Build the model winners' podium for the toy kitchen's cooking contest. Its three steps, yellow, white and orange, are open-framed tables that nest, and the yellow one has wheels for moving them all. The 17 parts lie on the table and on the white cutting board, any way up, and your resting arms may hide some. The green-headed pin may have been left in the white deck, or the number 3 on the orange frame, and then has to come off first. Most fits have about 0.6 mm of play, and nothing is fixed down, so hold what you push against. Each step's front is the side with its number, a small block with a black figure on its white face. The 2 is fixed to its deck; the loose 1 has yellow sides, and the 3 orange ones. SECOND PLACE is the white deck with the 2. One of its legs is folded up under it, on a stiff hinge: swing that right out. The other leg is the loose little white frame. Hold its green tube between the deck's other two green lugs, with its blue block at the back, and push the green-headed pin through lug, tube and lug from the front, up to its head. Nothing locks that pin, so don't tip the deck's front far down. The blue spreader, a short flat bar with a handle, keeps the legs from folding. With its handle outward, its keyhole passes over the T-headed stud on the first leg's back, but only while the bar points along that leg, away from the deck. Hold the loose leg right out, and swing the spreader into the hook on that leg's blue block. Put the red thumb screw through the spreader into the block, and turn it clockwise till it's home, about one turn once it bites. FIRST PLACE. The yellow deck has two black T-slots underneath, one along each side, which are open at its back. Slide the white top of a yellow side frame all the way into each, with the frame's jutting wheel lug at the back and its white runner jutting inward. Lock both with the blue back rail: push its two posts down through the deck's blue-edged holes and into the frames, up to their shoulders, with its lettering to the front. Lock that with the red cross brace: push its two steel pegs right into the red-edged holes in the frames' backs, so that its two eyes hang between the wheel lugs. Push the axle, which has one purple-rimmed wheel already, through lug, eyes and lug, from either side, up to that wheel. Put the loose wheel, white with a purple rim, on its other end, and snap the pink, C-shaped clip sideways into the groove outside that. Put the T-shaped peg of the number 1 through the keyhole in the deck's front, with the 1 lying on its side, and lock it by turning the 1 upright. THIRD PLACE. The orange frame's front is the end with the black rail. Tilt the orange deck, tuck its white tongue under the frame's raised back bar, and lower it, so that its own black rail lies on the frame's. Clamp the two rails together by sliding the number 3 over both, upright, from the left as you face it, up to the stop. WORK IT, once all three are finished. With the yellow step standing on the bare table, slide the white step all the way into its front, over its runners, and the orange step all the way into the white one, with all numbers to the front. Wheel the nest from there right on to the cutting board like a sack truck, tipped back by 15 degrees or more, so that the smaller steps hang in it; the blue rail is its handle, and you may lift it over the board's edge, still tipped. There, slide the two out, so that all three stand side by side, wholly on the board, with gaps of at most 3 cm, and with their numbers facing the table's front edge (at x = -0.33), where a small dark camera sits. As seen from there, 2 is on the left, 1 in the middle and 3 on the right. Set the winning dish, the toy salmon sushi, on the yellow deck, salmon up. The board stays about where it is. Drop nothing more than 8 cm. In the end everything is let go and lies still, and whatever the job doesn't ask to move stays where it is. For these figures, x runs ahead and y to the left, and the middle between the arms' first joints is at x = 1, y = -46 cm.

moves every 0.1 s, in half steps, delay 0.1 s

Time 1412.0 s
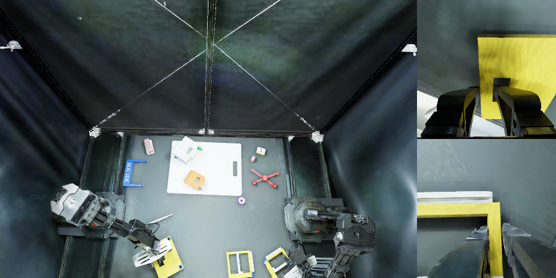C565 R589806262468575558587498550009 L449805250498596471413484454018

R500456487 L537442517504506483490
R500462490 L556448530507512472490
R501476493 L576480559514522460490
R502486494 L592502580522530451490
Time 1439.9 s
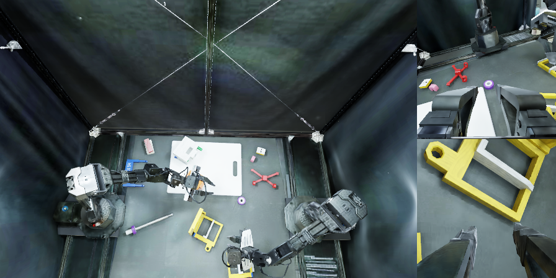C565 R526789270436571529492456590026 L515769323593533484523482596026

R565472416543428491500 L573418461494462511500
R565470419545428492500 L572462445488466518500
R567470423545428495500 L568518432485472529500
R572472427545428495500 L567562420481476536500
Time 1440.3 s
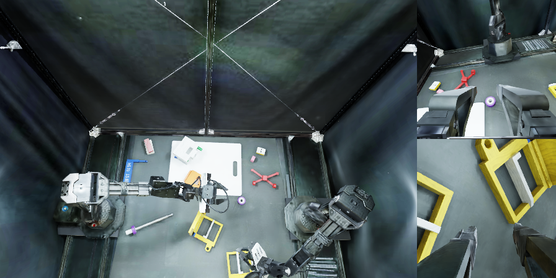C565 R535784260431569522460438567026 L526758315592539501506483598029

R573474433545428498500 L553584409481480539500
R574474437547428499500 L539590401482482542500
R575476442548428501500 L523586392484486541500
R575476445547430502500 L512582386486488540500
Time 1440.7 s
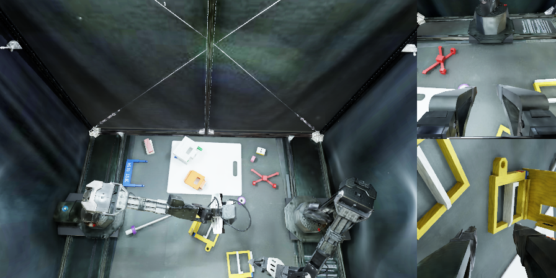C565 R549779251425565510437425519026 L535774295577563506496495600029

R573476451546434504500 L497580387489492540500
R572480455545436505500 L485578385490494538500
R559484463535448505500 L479566393492494535500
R546490468526460503500 L475558400492496532500
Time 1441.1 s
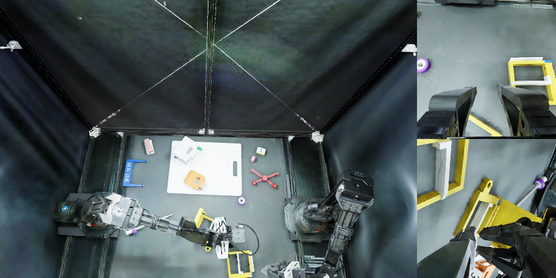C565 R560774246422562499440424474026 L533791274558581504493499600029

R529498477514474501500 L481538428494498523500
R521502481507484501500 L489524453495498516500
R514506483503490500500 L502504481496496505500
R512504482503492500500 L509492502
